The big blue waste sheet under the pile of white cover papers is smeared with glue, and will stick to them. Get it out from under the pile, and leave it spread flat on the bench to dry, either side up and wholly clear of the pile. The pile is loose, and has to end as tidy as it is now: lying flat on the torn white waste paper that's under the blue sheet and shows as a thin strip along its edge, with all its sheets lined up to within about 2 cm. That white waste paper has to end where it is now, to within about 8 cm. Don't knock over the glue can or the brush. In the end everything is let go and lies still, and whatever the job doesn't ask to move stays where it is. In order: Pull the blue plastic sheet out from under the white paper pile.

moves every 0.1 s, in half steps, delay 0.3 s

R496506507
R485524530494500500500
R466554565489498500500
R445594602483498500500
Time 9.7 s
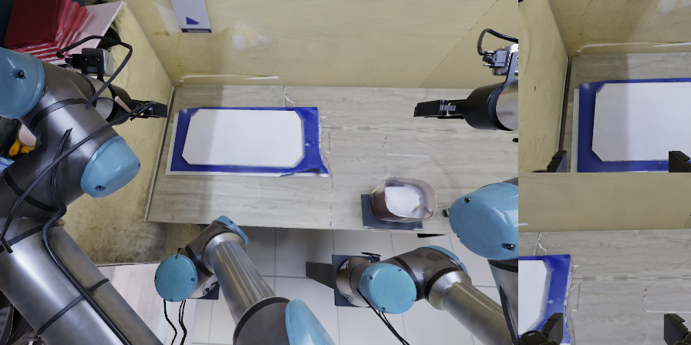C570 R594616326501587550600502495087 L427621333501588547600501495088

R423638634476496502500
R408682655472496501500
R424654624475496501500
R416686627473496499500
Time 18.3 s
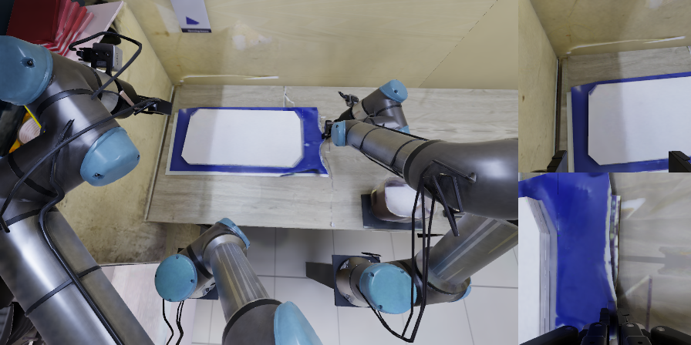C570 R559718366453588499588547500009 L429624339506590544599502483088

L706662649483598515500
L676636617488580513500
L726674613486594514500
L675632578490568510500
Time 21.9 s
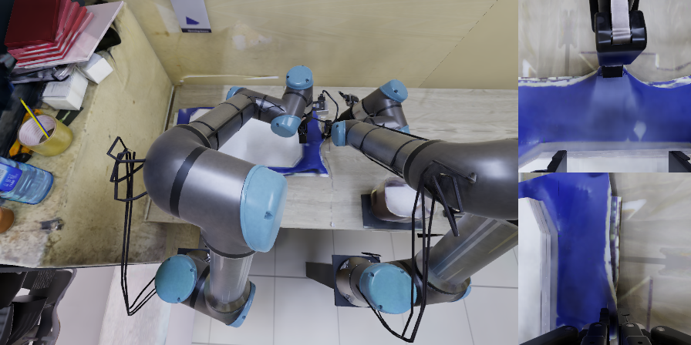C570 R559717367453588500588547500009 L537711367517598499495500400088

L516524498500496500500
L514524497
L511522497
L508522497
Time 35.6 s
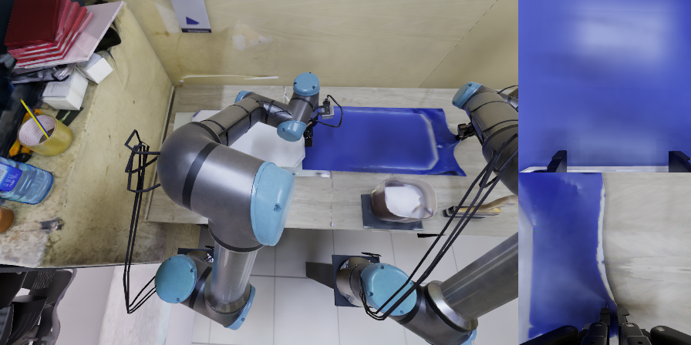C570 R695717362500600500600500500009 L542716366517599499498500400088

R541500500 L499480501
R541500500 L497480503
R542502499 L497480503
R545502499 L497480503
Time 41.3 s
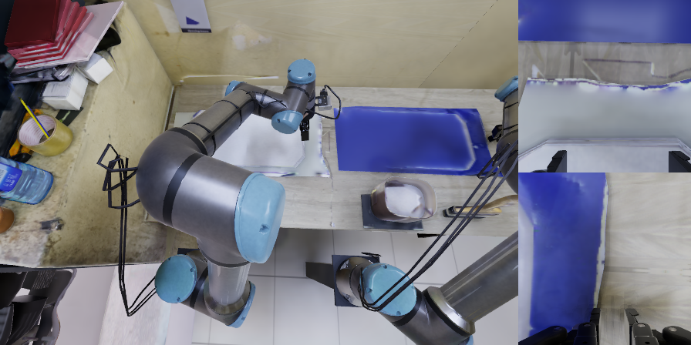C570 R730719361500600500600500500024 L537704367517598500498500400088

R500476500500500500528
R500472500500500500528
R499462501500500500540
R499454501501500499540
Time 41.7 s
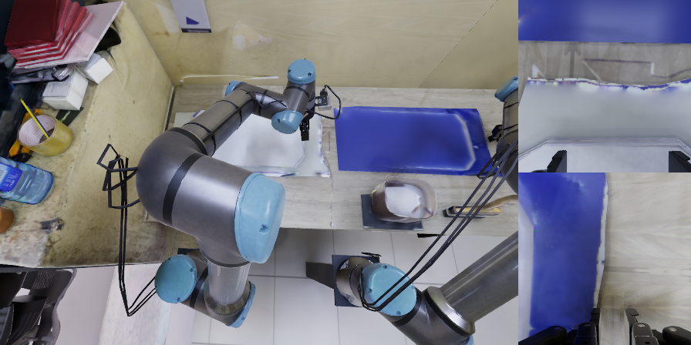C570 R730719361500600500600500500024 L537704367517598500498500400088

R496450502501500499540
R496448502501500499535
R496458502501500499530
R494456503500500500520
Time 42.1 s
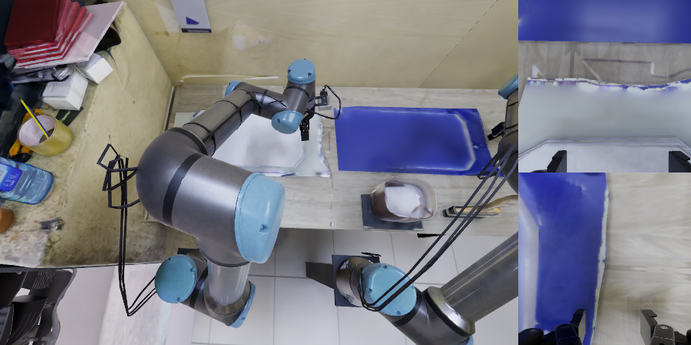C570 R730715361499600500600501500054 L537704367517598500498500400088

R493456502500500500511
R490452502
R490448502
R492458503
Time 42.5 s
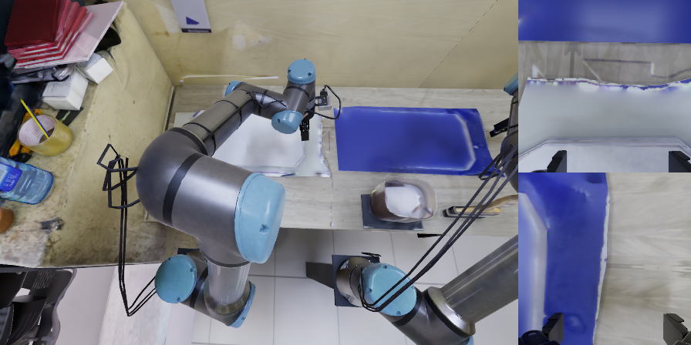C570 R729711361500600500600500500087 L537704367517598500498500400088

R494468503
R496480502
R497486503
R497490503
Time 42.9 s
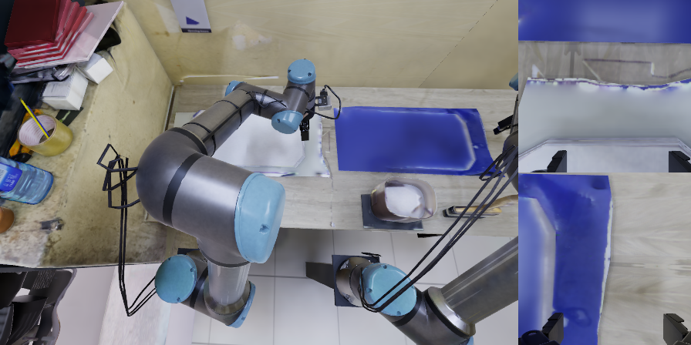C570 R728706361499600500600501500087 L537704367517598500498500400088

R499494501
R499496501
hold
hold
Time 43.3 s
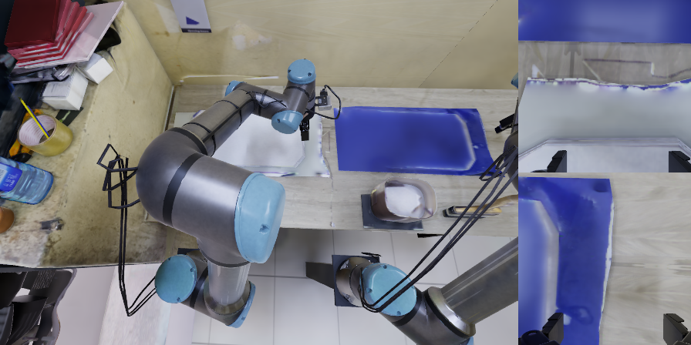C570 R728704361500600500600500500087 L537704367517598500498500400088

hold
hold
hold
hold
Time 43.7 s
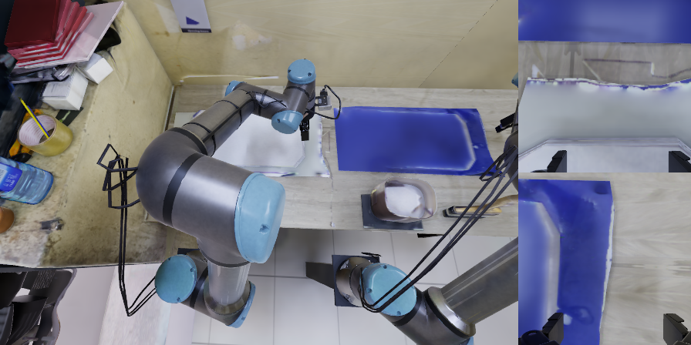C570 R728703362500600500600500500087 L537704367517598500498500400088

hold
hold
hold
hold
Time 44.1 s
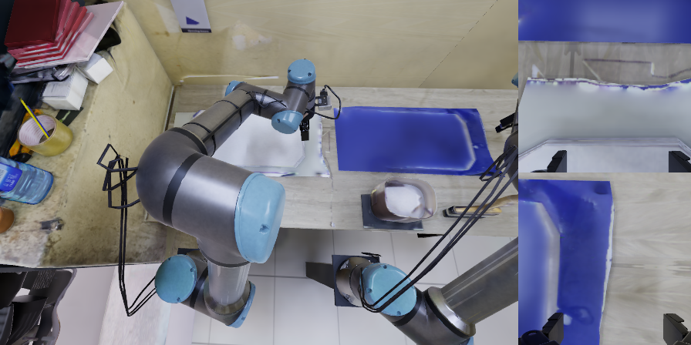C570 R728703362500600500600500500087 L537704367517598500498500400088

hold
hold
hold
hold
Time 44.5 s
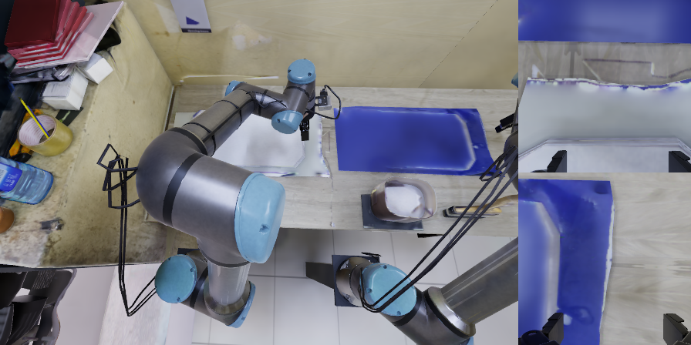C570 R728703361500600500600500500087 L537704367517598500498500400088

hold
hold
hold
hold
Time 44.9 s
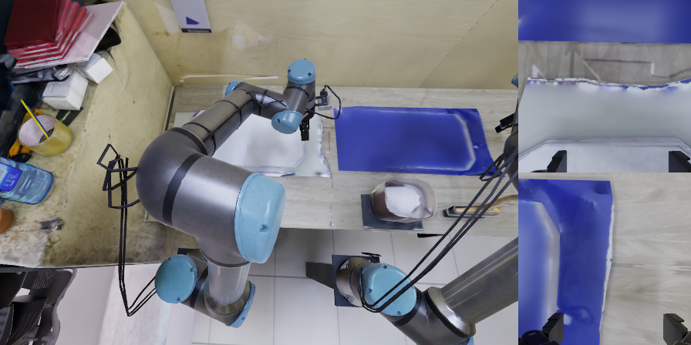C570 R728703361500600500600500500087 L537704367517598500498500400088

done
